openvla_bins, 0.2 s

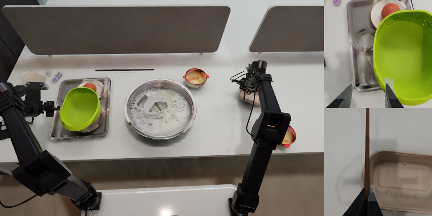R 447 -116 1044, 15 0 99, 95 26 -15, 6. L -471 0 805, 0 -4 100, 100 4 0, 43. Camera 915, 2 -53 -84

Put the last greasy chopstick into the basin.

107 132 121 128 123 119 0 128 128 128 128 128 128 127
